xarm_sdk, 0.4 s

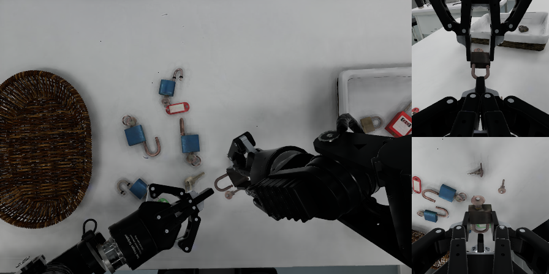R 313 -38 123, 0 34 -94, -86 -48 -17, 31. L 284 18 114, 51 -80 -31, -86 -48 -17, 0. Camera 311 5 703, 12 2 -99, 1 -100 -2
right.set_servo_cartesian([313.2, -37.6, 122.6, -169.6, 17.2, -57.9])
right.set_gripper_position(301)
left.set_servo_cartesian([283.7, 17.9, 113.9, -151.6, -69.3, -87.7])
left.set_gripper_position(0)

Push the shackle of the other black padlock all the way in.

right.set_servo_cartesian([313.1, -37.5, 122.6, -169.6, 17.3, -58.0])
right.set_gripper_position(0)
left.set_servo_cartesian([293.9, 3.4, 110.3, -151.4, -69.3, -87.7])
